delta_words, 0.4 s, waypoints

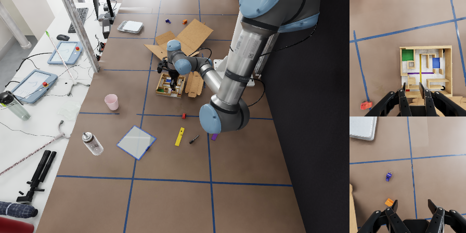R 11 849 1882, 2 100 7, 10 -7 99, 87. L -7 962 906, 0 100 0, 24 0 97, 42. Camera 1020, 0 82 57, 100 1 0

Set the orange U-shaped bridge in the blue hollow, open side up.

R right 24 down 53 near 59 cw 16 tipleft 2 L up 1 ccw 1 close 1
